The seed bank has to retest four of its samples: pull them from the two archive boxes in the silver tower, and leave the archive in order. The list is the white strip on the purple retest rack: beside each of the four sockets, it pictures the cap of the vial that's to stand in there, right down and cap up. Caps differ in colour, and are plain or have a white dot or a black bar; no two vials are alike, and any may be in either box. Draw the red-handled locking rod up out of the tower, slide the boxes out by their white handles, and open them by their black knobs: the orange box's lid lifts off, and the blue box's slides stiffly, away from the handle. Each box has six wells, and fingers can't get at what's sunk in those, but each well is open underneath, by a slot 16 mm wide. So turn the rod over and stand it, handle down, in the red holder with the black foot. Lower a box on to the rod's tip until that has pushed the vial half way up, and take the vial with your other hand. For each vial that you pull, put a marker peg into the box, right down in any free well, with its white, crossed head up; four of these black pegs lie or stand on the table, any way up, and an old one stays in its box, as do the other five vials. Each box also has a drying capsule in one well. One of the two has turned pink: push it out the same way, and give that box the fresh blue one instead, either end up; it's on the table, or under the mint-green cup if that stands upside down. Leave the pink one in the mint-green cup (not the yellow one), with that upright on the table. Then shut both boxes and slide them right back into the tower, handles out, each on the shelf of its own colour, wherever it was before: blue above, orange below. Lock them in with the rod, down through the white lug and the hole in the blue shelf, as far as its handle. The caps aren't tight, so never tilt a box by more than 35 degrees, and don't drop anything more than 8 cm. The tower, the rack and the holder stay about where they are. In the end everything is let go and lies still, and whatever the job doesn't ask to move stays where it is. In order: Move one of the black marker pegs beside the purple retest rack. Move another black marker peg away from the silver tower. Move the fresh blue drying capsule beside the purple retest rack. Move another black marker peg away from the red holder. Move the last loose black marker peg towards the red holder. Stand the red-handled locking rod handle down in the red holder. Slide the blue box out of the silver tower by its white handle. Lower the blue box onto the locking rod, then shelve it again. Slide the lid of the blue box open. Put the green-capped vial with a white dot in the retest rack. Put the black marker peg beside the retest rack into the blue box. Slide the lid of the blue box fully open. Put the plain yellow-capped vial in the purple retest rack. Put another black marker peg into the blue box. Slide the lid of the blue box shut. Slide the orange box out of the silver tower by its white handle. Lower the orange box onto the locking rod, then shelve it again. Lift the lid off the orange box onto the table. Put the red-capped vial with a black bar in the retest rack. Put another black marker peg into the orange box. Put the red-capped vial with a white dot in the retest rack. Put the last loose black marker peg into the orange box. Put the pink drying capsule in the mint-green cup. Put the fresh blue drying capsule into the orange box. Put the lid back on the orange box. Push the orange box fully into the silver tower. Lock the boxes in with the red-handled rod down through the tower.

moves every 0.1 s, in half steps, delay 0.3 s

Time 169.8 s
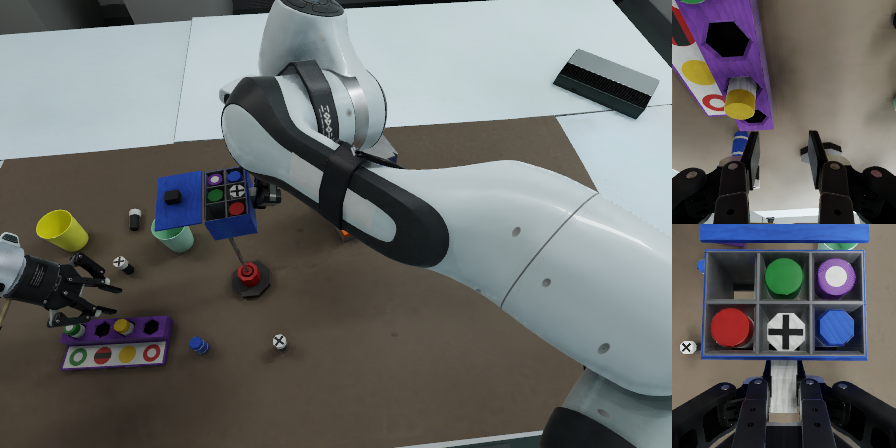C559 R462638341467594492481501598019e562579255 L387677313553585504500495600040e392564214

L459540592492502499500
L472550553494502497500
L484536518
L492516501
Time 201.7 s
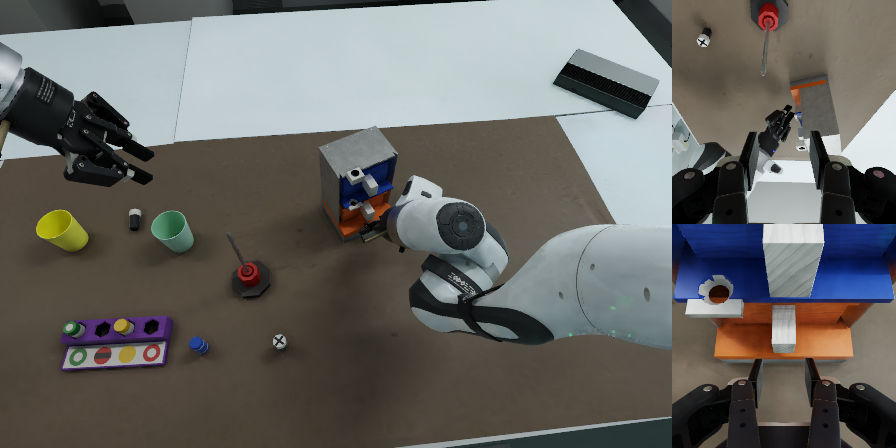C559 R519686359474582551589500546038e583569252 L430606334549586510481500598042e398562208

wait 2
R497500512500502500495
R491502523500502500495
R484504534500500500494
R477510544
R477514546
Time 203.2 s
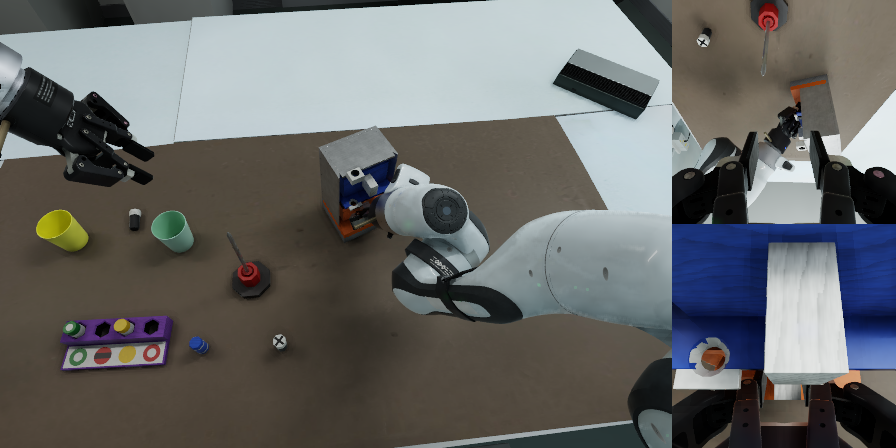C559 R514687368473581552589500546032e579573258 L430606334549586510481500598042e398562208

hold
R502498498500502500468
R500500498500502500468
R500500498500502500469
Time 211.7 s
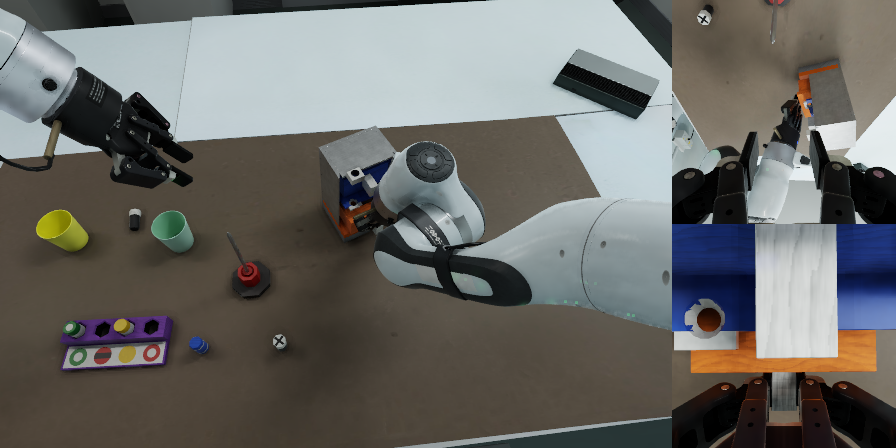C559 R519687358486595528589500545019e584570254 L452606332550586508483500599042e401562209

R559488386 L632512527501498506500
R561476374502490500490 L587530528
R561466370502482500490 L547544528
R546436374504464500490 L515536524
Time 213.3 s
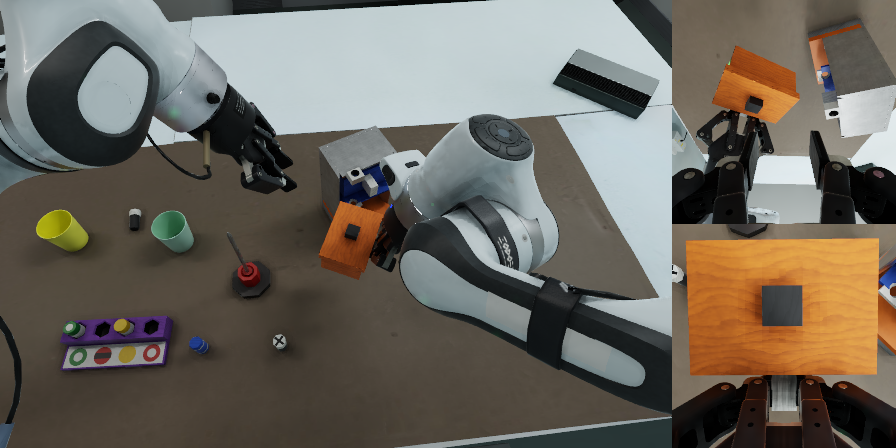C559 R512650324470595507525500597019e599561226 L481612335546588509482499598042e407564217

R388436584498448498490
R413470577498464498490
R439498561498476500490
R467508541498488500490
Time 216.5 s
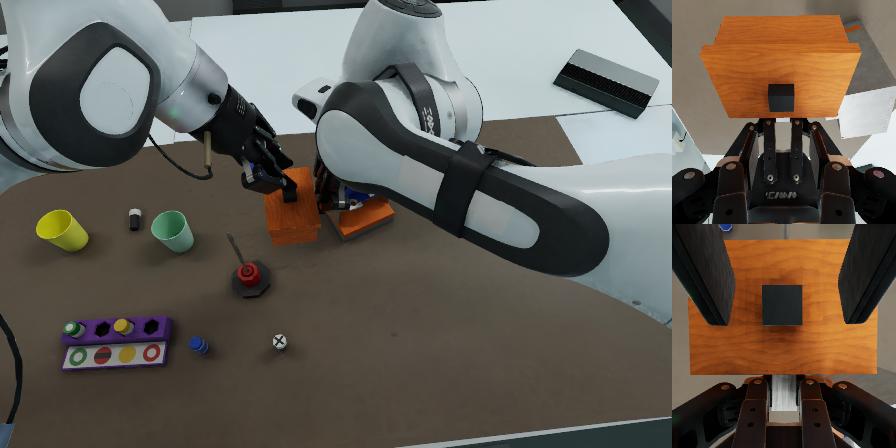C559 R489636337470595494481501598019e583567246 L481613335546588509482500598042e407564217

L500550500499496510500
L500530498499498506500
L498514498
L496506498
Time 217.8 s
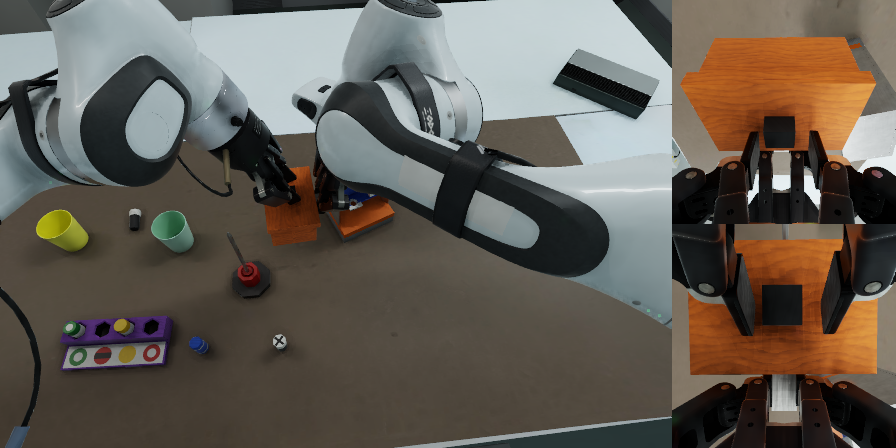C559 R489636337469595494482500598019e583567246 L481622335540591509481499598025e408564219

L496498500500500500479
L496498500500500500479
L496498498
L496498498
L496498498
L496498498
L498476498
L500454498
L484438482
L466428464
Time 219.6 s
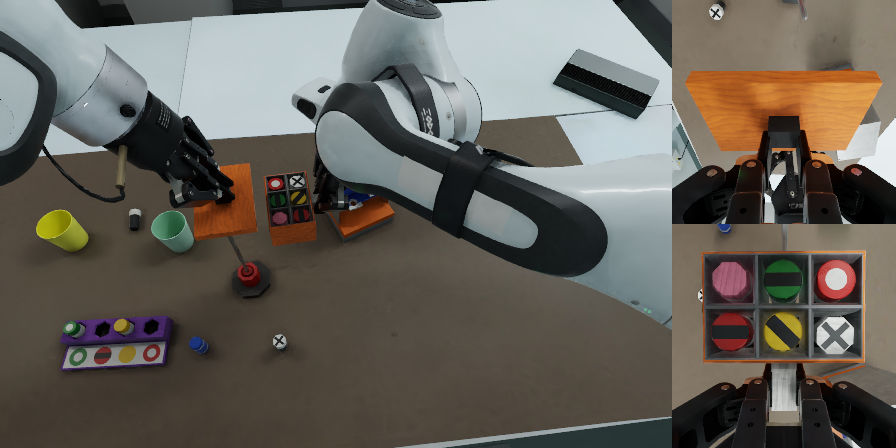C559 R489636337469595494482500598019e583567246 L453607322538592510480498598022e400562200

L350522475499506490490
L351530485499506490490
L358550496501506492490
L363568505501504492490
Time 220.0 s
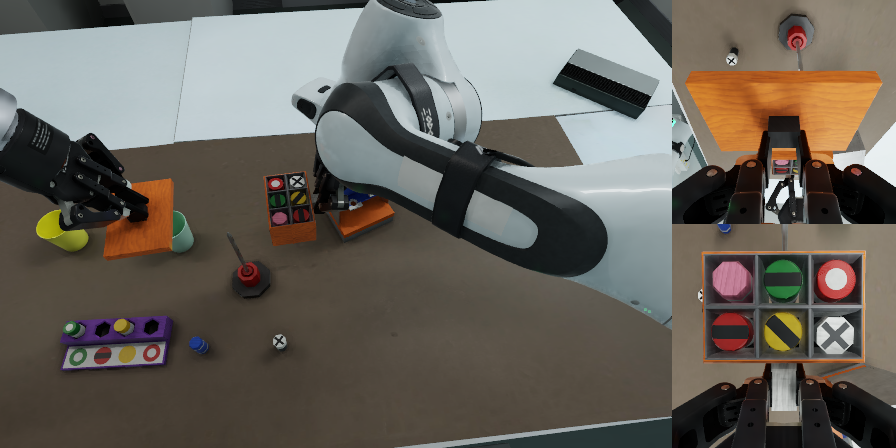C559 R489636337469595494482500598019e583567246 L425608316541591510480499598022e396562191

L388600515501504494490
L409626526498504496490
L441652540
L467668547
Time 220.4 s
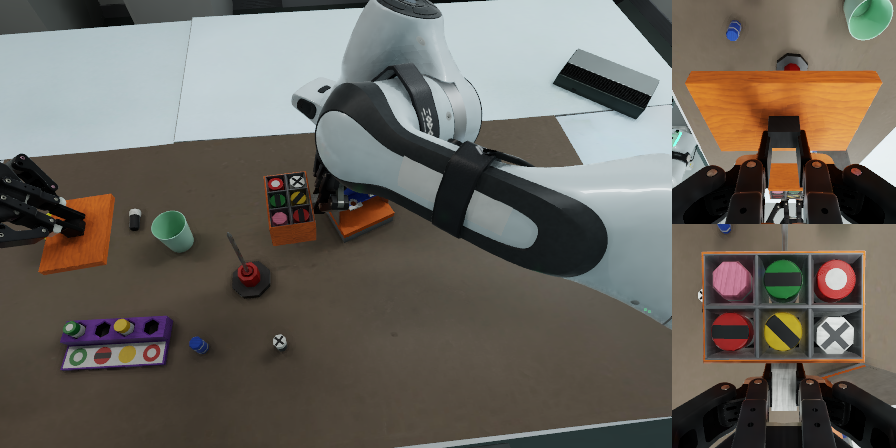C559 R489636337469595494482500598019e583567246 L402617314544589510480499598022e394562191

L482676548
L489678547500504496490
L485676547503502494490
L481674546
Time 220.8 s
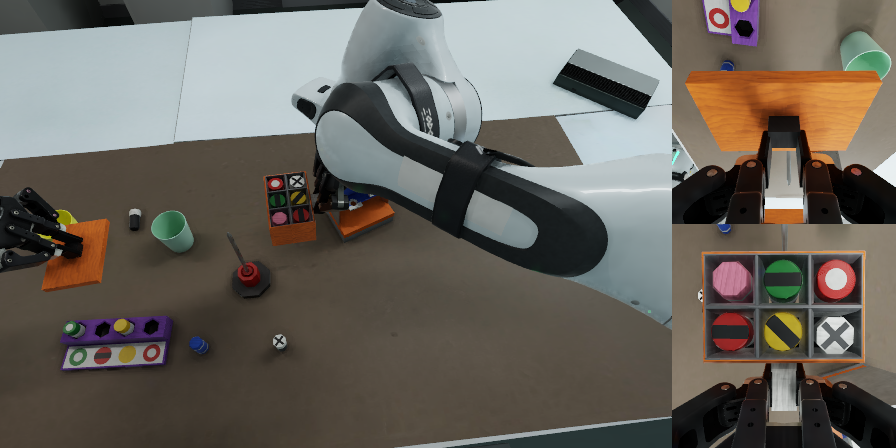C559 R489636337469595494482500598019e583567246 L393641317544590508481500598022e393562197

L479672546
L479672546
L483648542
L486624539
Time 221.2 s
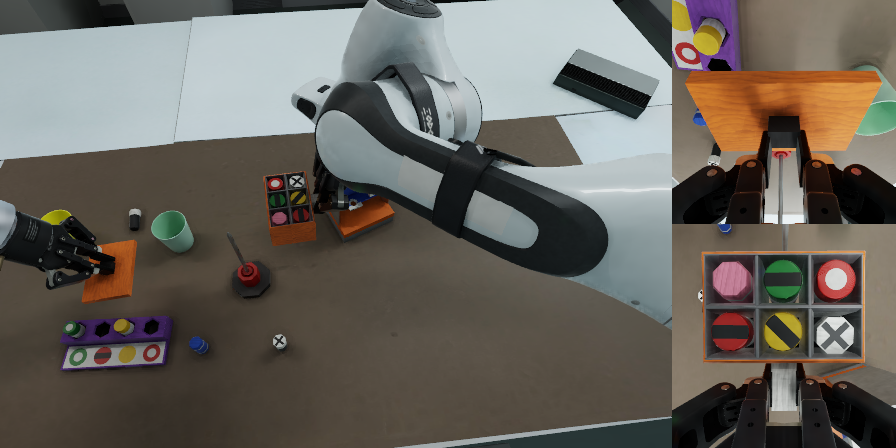C559 R489636337469595494482500598019e583567246 L391667321545589509482500598022e393563209

L490596533
L495574530
L499550526
L501536526
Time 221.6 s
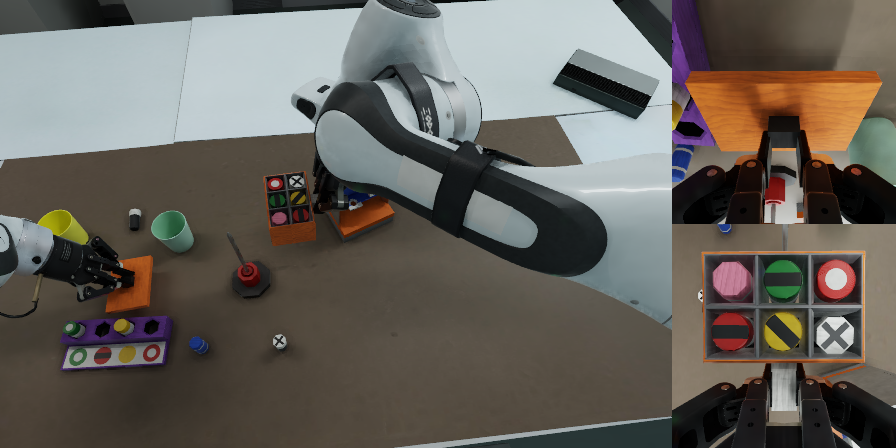C559 R489636337469595494482501598019e583567246 L389688323545589508482500598022e394565222

L503524525
L505518525
L505512525
L505510525
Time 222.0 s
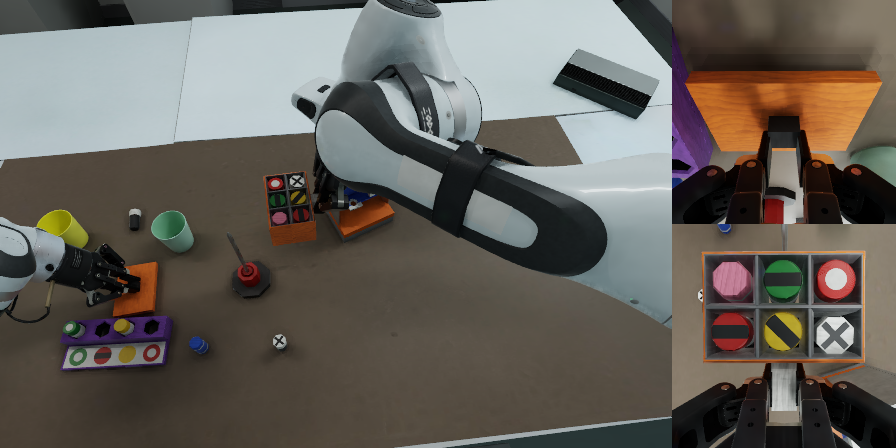C559 R489636337469595494482501598019e583567246 L388694323545589508482501598022e394567227

L505510525
L505510525
L503510523
L500508518
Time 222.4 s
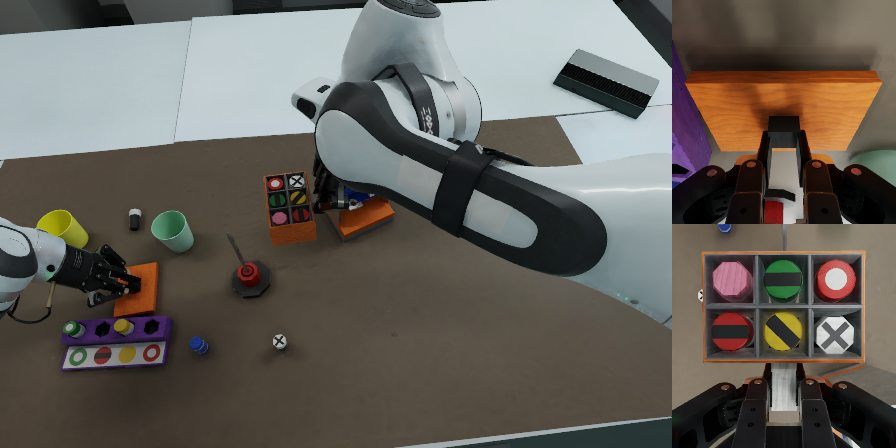C559 R489636337470595494482501598019e583567246 L388694324545589508482500598022e394567228

L496504514
L497500508
hold
L500498496
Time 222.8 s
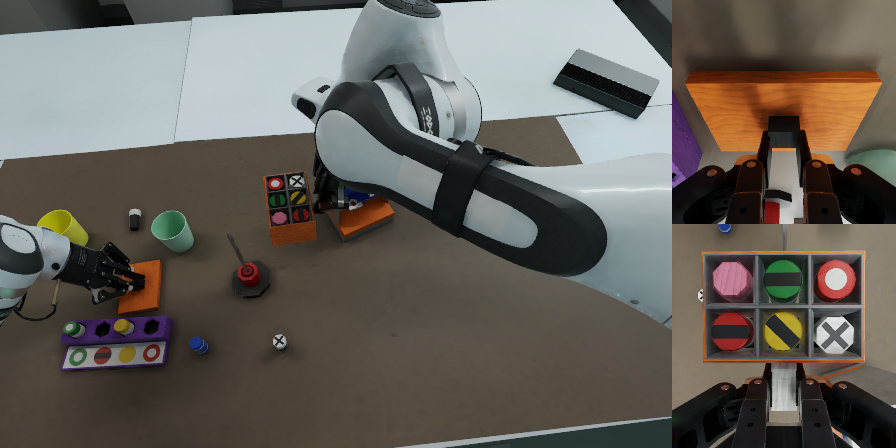C559 R489636337470595494482501598019e583567246 L389696326546589509482499598022e394568230

L503498494
L503498494
L503498494
L503498494
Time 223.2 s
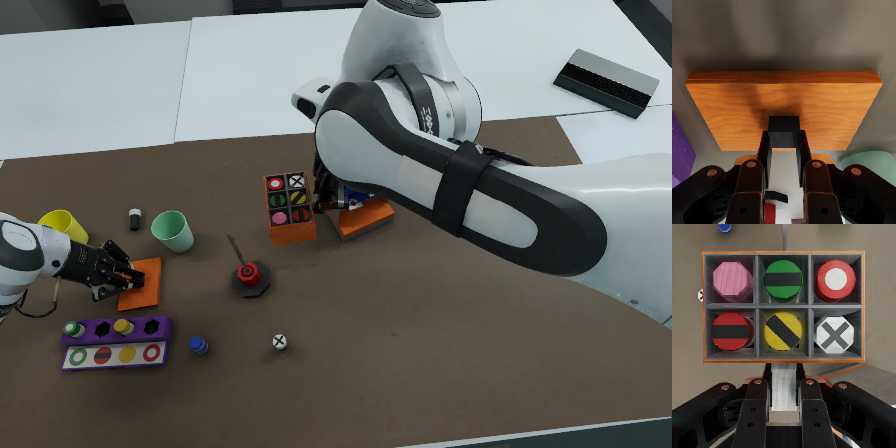C559 R489636337470595494481500598019e583567246 L388696327546588509482499598022e394568231

L503498494
L503498494
L503498494
L503498494
L503498494
L502498496
L502498496
L502498496
L502498496
L502498496
L500498496
L500498496498500500520
L500498498500500500520
L500498498500500500520
L496498500500500500512
L496496504
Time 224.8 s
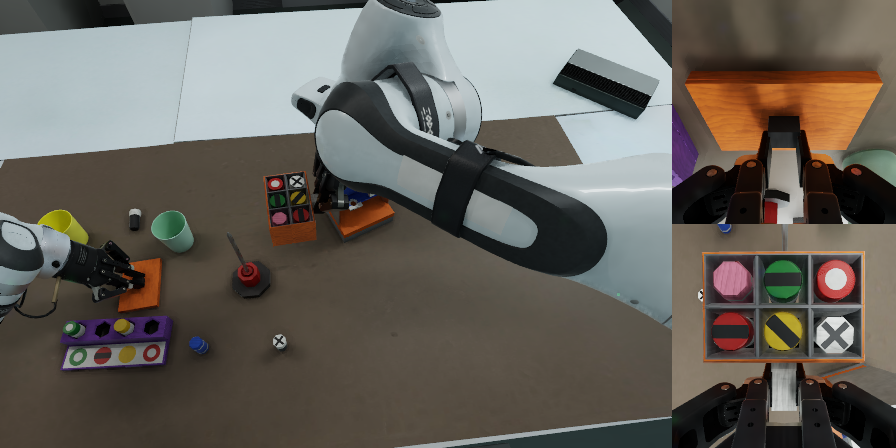C559 R489636337470595494481500598019e583567246 L389696326546588508483500598030e394568231

L496496504
L496474504
L496452504
L500422504
L500398502
R480500502 L506366501
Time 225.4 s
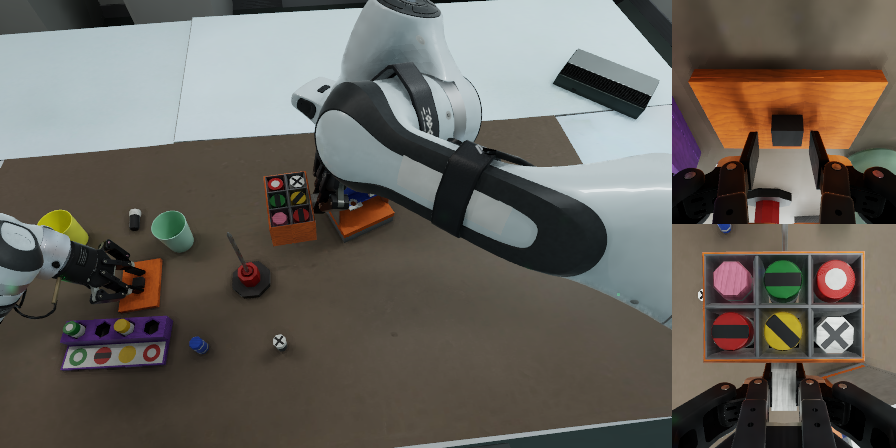C559 R489636337470595494481500598019e583567246 L389694326547588508483500598042e394567229

R458502501 L510342499500498504500
R429502504500502498490 L512326499
R409502508 L514320500500496504500
R394504510498504496490 L518322500498496504505
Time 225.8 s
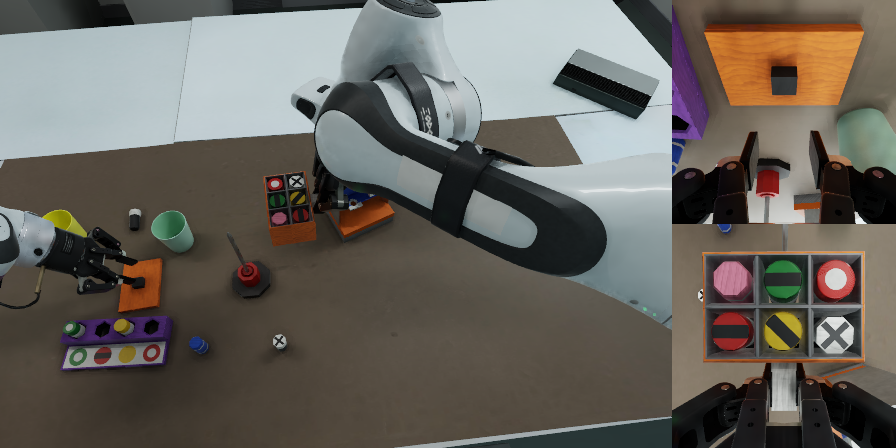C559 R488636337469595494481500598019e581568247 L391678327548587509483500599042e394565220

R388504513498504496490 L520326502498496504505
R388502515498506496490 L528332505498496504500
R387500517498506498490 L535338508497496506500
R393500518498506498490 L569360512497494506500
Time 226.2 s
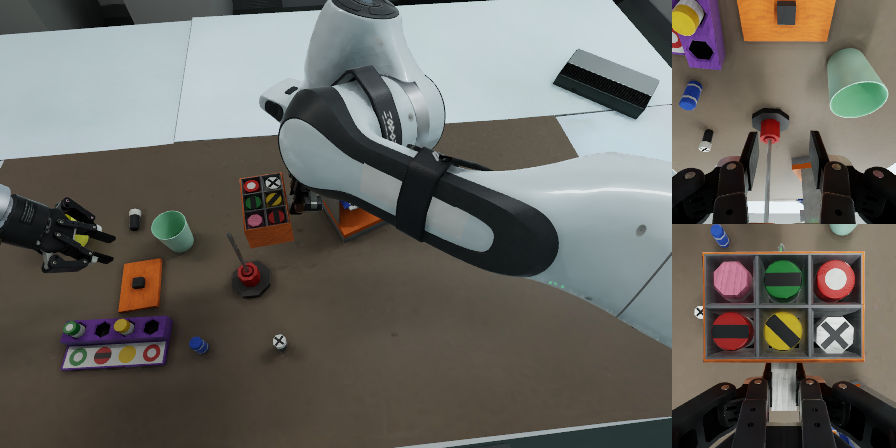C559 R475636337471596494479500598019e575572251 L393649326549587510481499598046e394562208

R399498517498506500490 L599380515498490504500
R426502516498506500490 L635416515498488504500
R450506514498506500490 L657440516498488502500
R473510511 L669468515498486500500
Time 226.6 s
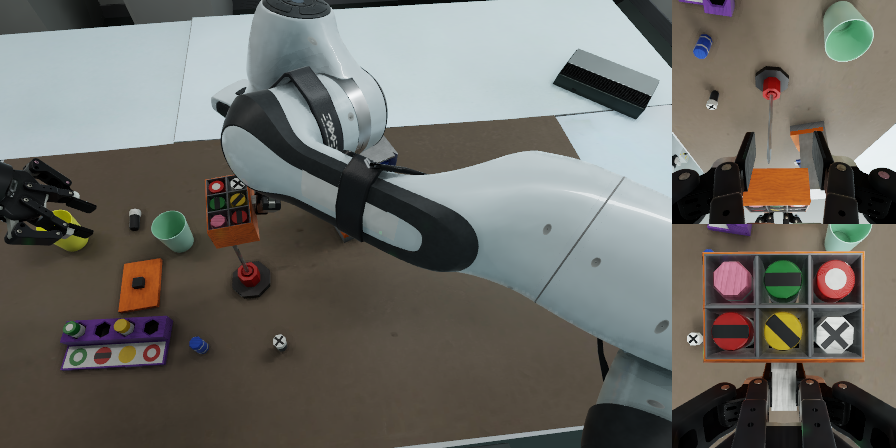C559 R461637338473596494480500598019e566579258 L402625326550586512479499598046e395562201

R485510508 L673486520500484498500
R490512503 L673502520502484496500
R492514501 L669514517503484494500
R492524501500506502490 L631526513503486494500
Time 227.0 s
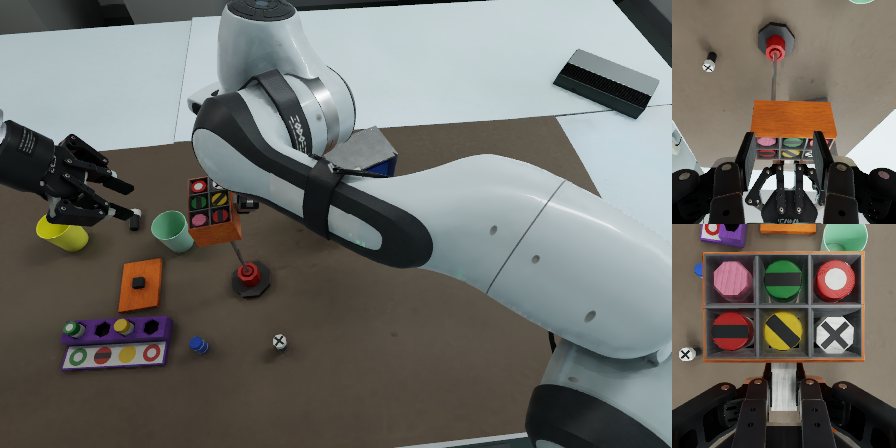C559 R455639339474596494480501598019e560585261 L426617327548587513474500597046e397562199

R492538501500506502490 L593532511501488494500
R492546501500506504490 L549526510500490496500
R494550499500506504490 L521518510500492496500
R494536497 L511510511500494496500
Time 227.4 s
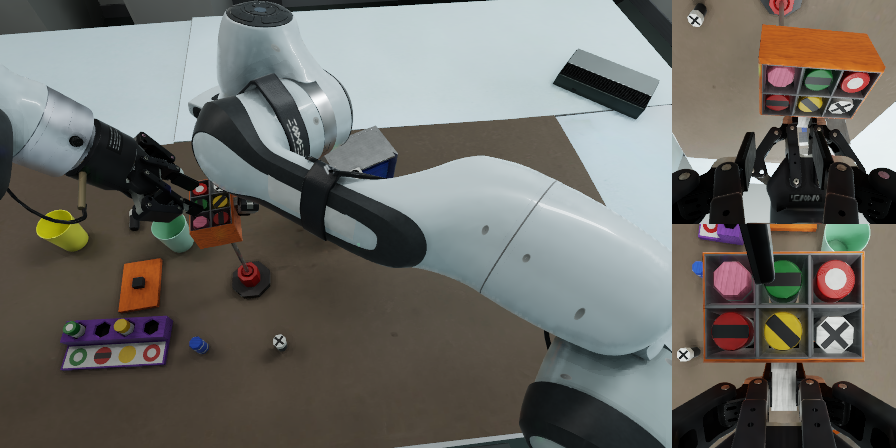C559 R455642339474596493480501598019e560585262 L448619328549586516469499595046e400562198

R494520495 L511504511500494496500
R494506495 L511504509
R494500497 L509504509
R494498497 L509504507
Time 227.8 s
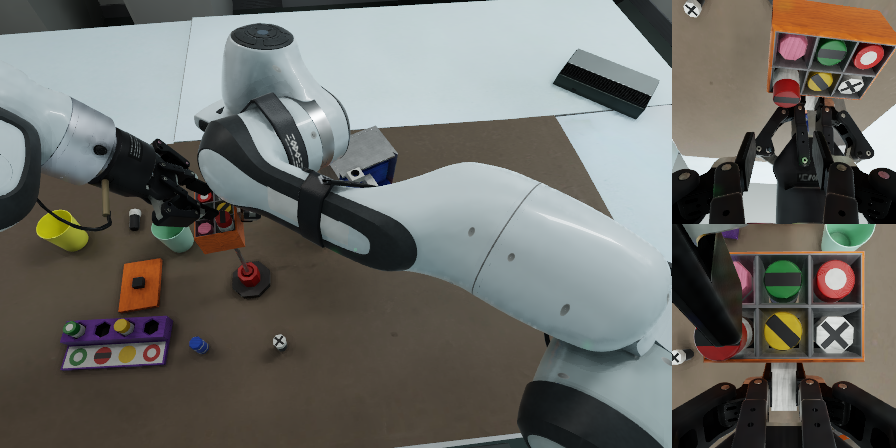C559 R455648340475597493481502598019e560586262 L450621328549586517468500595046e400562198

R496498496 L509504505
R500498496 L508502503
R505496494 L506502503
R507494495 L502502502
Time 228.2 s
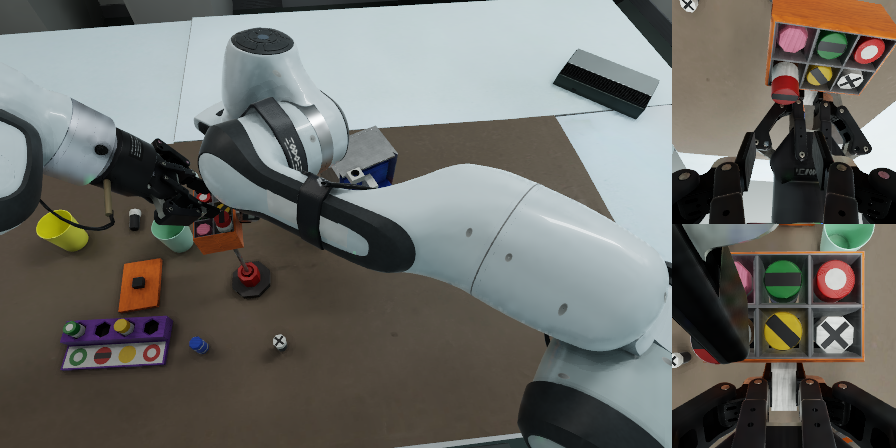C559 R454649340473596494481501598019e560585262 L451621329550585518466500594046e400562198

R505494494 L500500504
R502496496 L500500504
hold
hold
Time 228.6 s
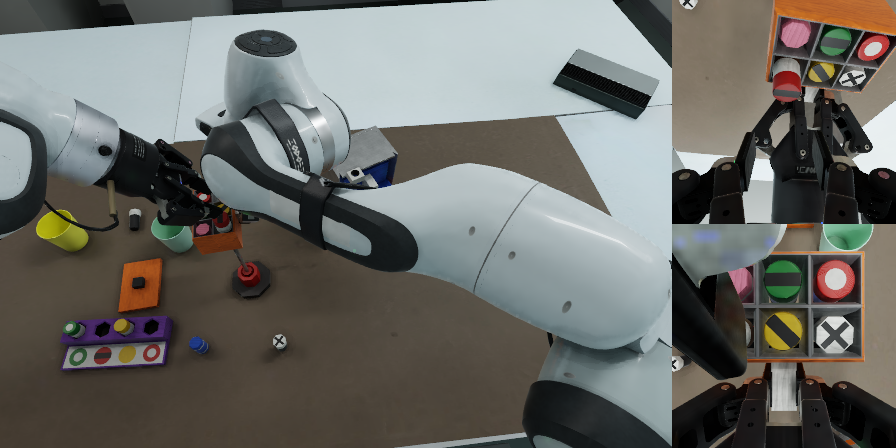C559 R454648340473596494482501598019e561585262 L451621329550585518465500594046e400562198

hold
hold
hold
hold
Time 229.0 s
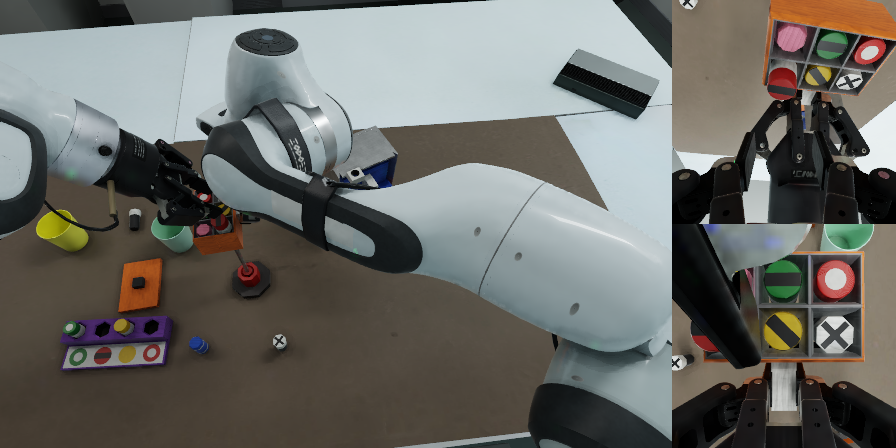C559 R454648339473596494483501598019e561584261 L451621330550585518465500594046e400562198

hold
hold
hold
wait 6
L498518496
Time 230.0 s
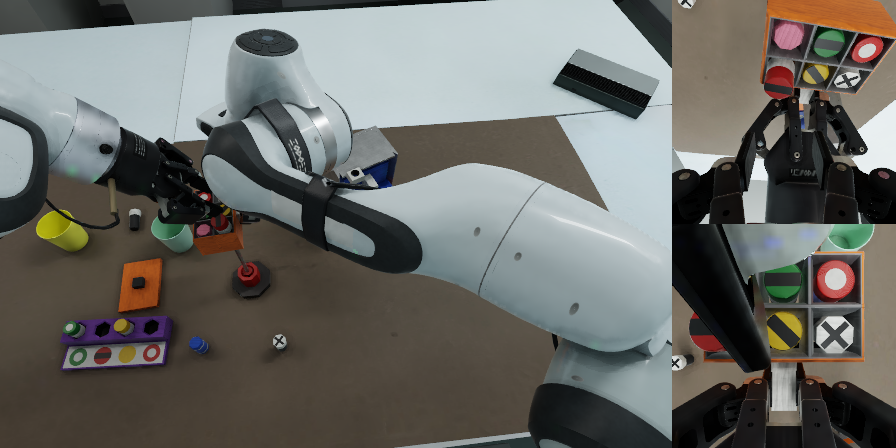C559 R454648339473596494483501598019e561584262 L451621330550585519465500594046e400562199

L499536494
L497558492
L497574490
L497576488
L500570486
L499546488
L501526488
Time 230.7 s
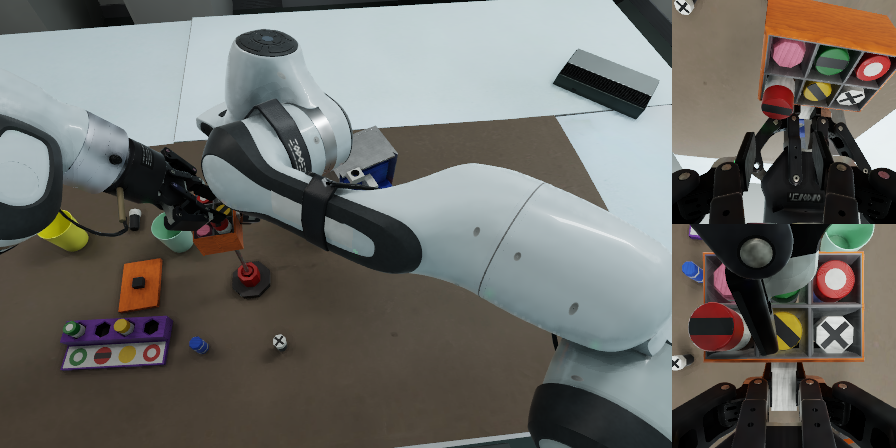C559 R454648339473596494483501598019e561584262 L451629330550585518465501594046e400562200

L501510490
L501504492
L501504492
L501504492
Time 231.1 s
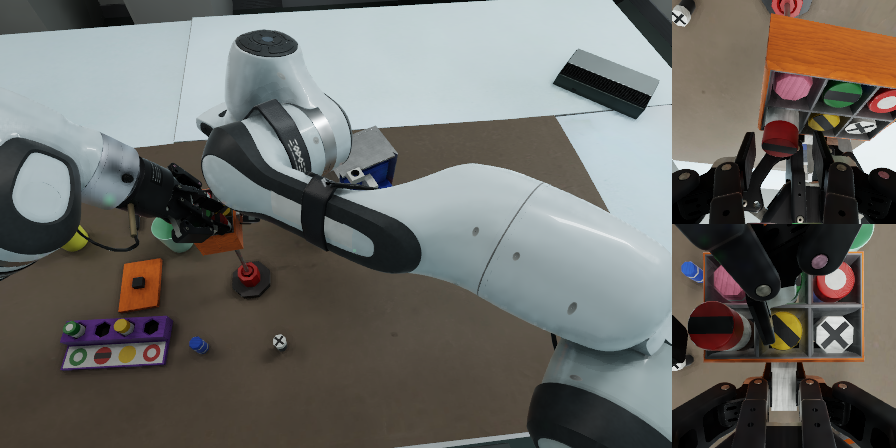C559 R454648339473596494483501598019e561584262 L450635329550585517465502594046e401562200

L501504490
L501502490
L501500490502502500460
L499496492502500500460
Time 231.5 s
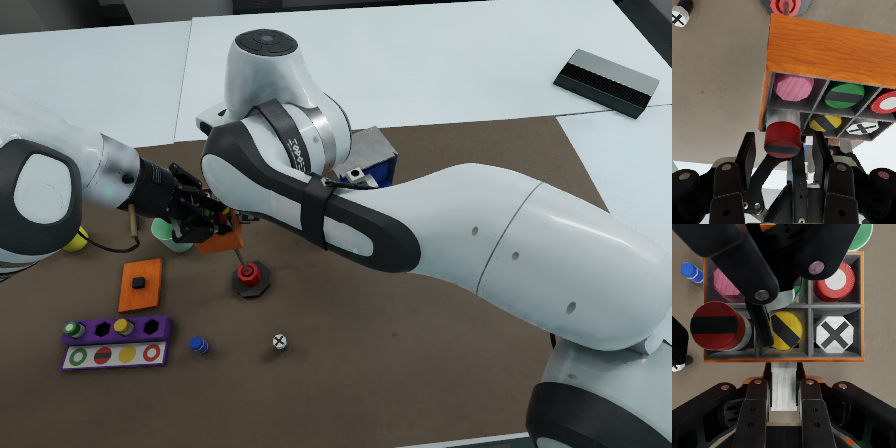C559 R454648340472596494483501598019e561585262 L451635330550585518465501594046e401562200

L499494492502500500460
L499494494502500500472
L499496494500500500474
L500498496500500500474
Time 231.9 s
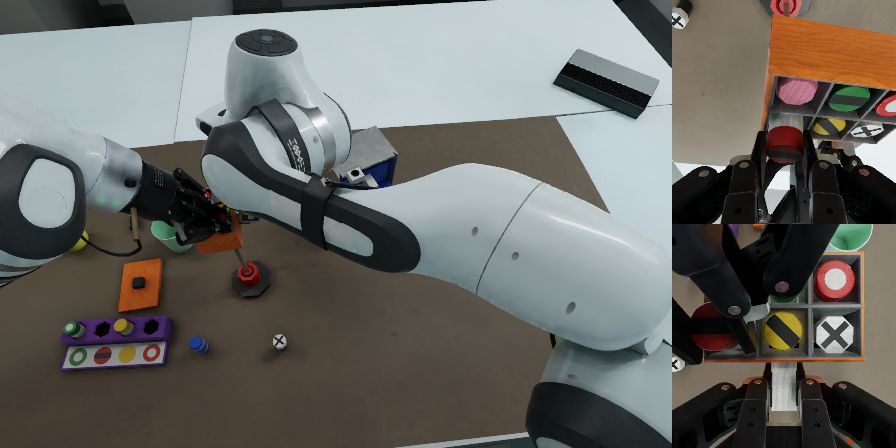C559 R454648340472596494483501598019e561585262 L451636329550585518466500594027e401562200

R504500502 L500500498498500500474
R506500503
R506500503
R504500502
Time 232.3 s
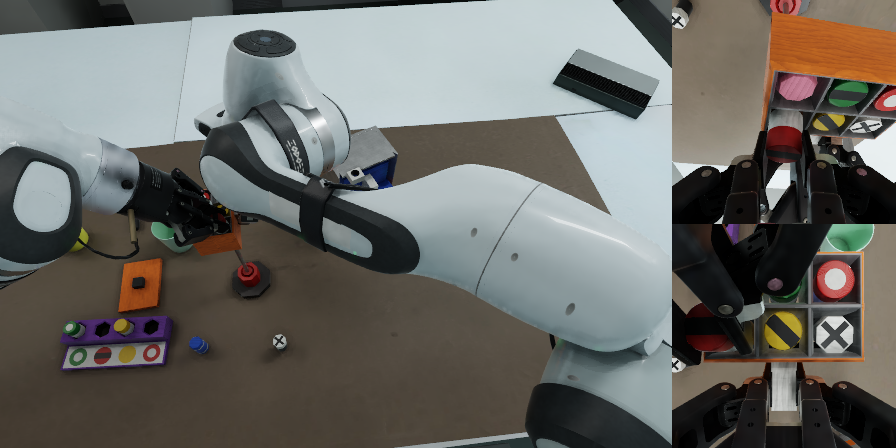C559 R454648339473596494482501598019e561585262 L451635329550585519466499594027e400562199

R504500502
R504498502 L500480498
R504498502 L500458498
L500430498
L498406498
L456430483498500504490
R496498498 L413464470497498508490
R493500493 L362490458497496510490
R493500493 L331502447497496510490
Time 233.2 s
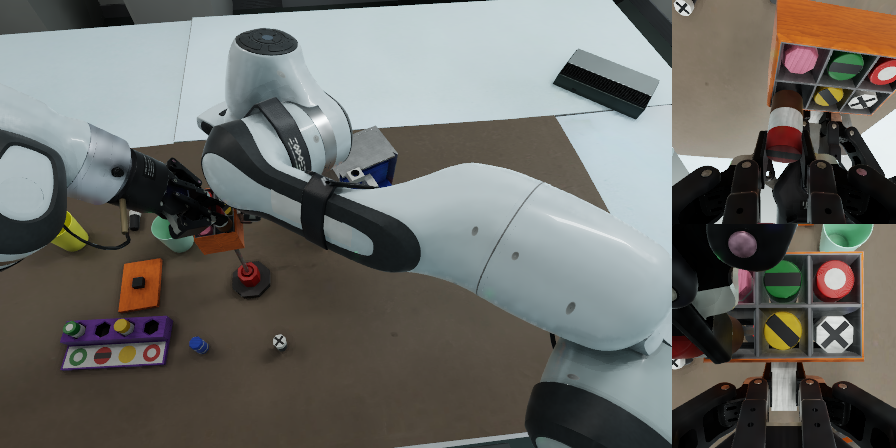C559 R455648340473596494483501599019e561585262 L452625327552584518467500594027e400562196

R493482493 L318506437499498510490
R495462493 L317506431501500510490
R497442494500498504490 L321512429501500510490
R501428494 L325520430501500510490
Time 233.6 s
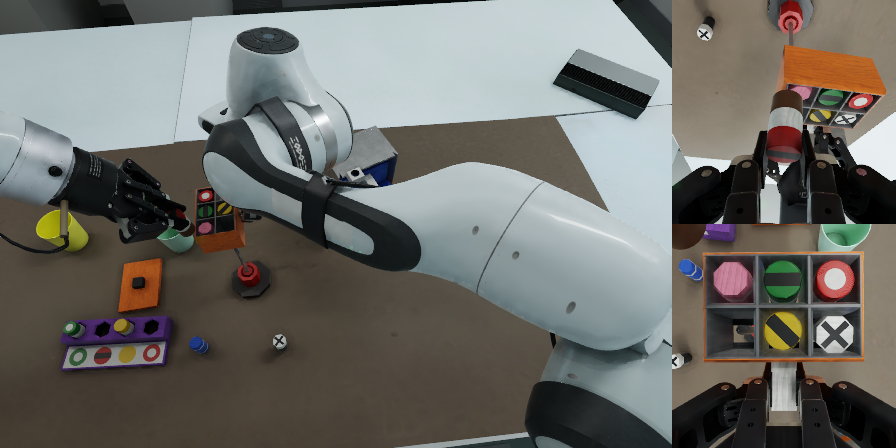C559 R455648340473596494483501599019e561585262 L432623321550585517466501594027e399562190

R519440472 L329538432499500510490
R538454450 L332552435499500510490
R556474428 L353586443499500510490
R573488408494500495490 L373614451499500510490
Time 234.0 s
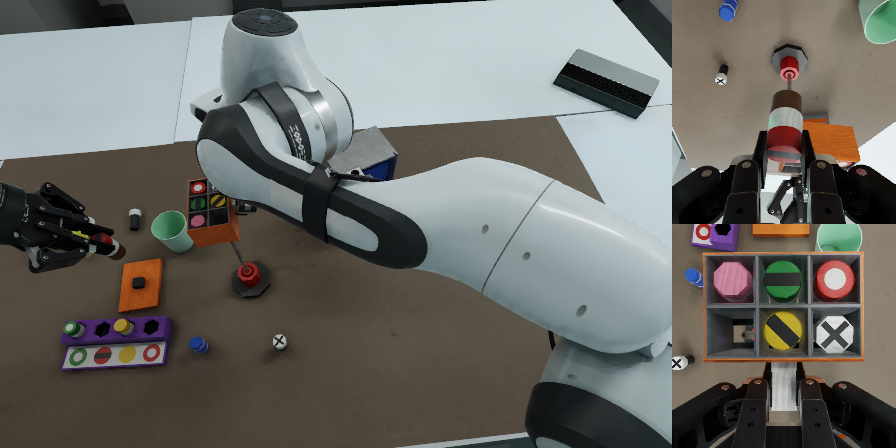C559 R454640340471596495482499598019e562583261 L407625311548586517466501594027e397564182

R575496406 L405646465499500508490
R572502412 L428666478499500508490
R556504436 L441678485499500508490
R539506456 L445682492499500508490
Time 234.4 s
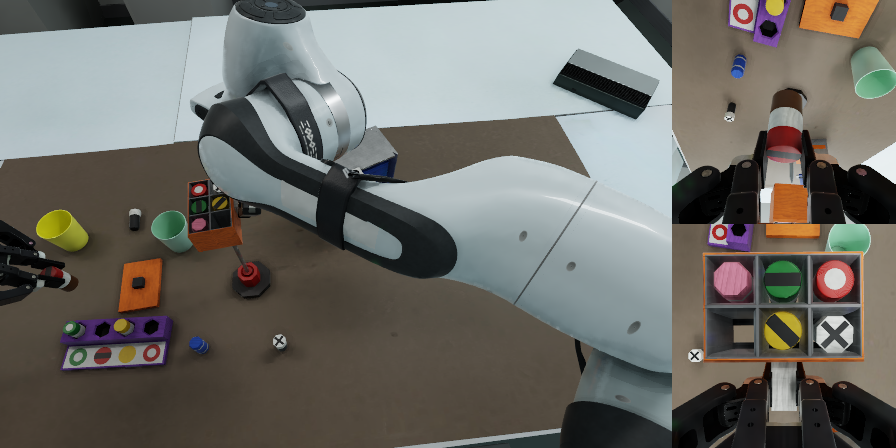C559 R459636332472596494481501598019e566578256 L388639302547587516466501594027e397564180

R527508473 L448660498499500508490
R516508482 L453638505
R512506485 L461604510
R512504487 L468582515
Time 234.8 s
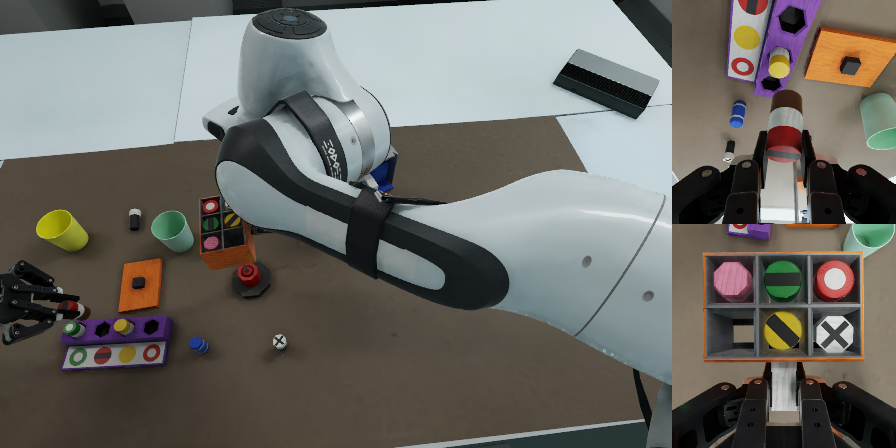C559 R464635326474596494480501598019e571573251 L383664298545588516466500594027e396564184

R514502487 L472550517
R511500489 L476530517
R509498493 L478514518
R502498496 L478508518
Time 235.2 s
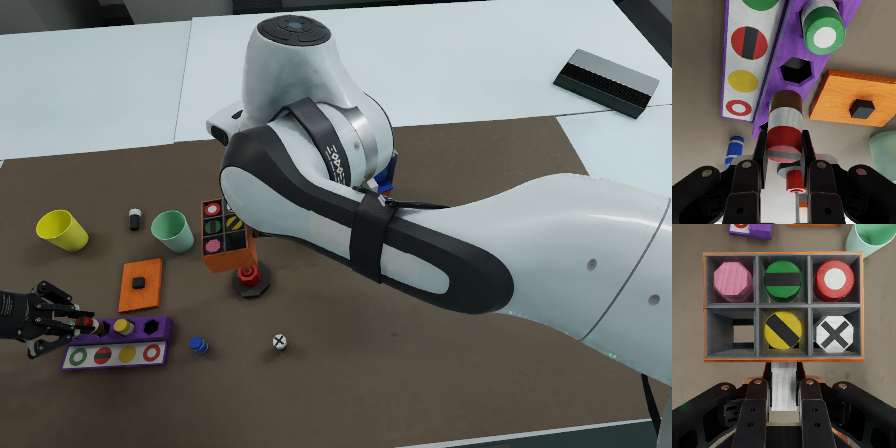C559 R465637325473596493481501598019e573572250 L381678298544588515466500594027e394562190

L478506518
R496502502 L480506518
R496502504 L482506514
R496502504 L488504513
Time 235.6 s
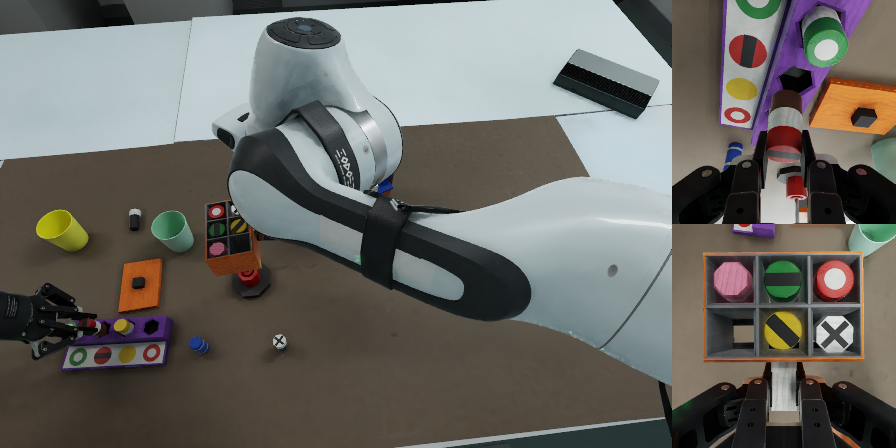C559 R466636324472596493481501598019e574571248 L380679298544589516466500594027e394562192

R496502504 L493502511
R496502504 L495500507
R496502504 L498500504
R496502504
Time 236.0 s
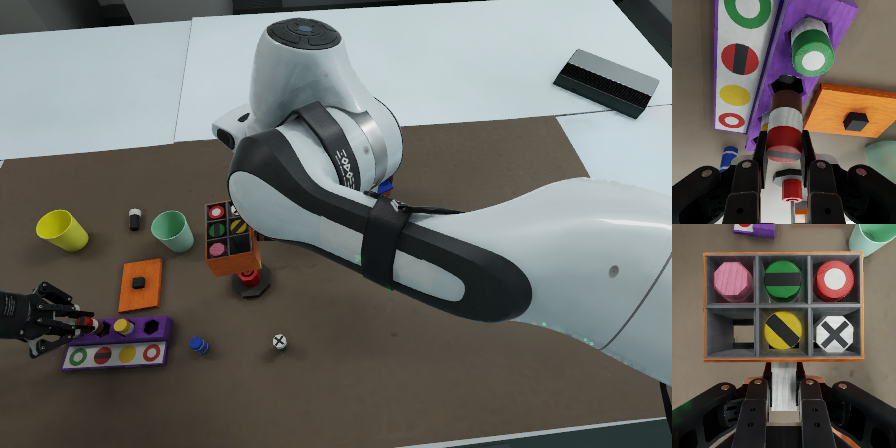C559 R466636324472596493481501598019e574570248 L378680299543589516466499594026e393562193

R496502504
R496502504 L502498496
R496502504 L502498496
R496502504 L502498496
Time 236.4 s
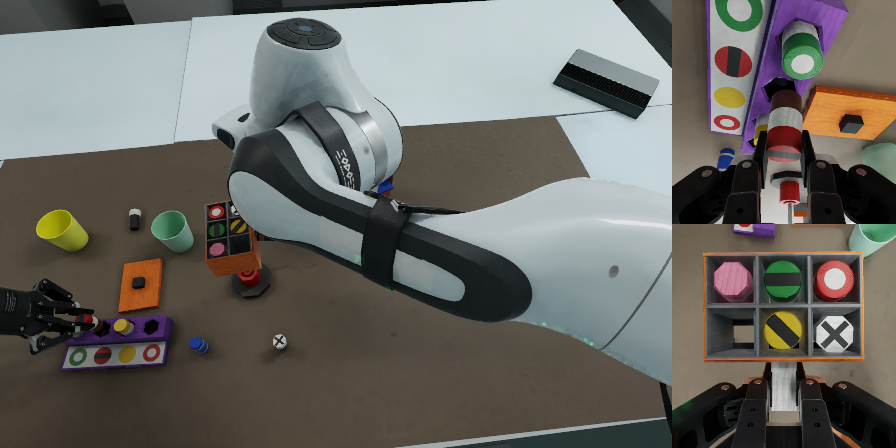C559 R466636324472596493481501598019e574571248 L378680300543589516466499594026e393562195

R498500504 L502498496
R498500504 L502498496
R498498502 L502498496
R498496502 L502498496
R498496502 L502498496
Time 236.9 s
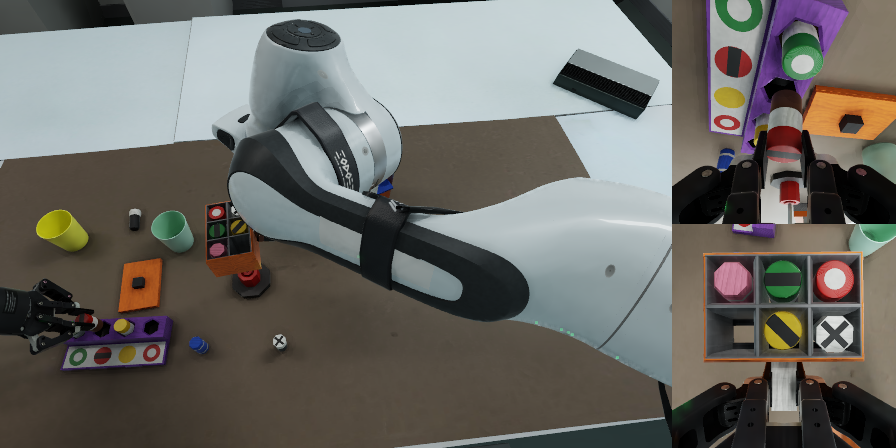C559 R466637324473596493482502598019e574571248 L378680300543589516466499594026e393562195

L502498496
L502498496
L502498496
L502498496
L502498496
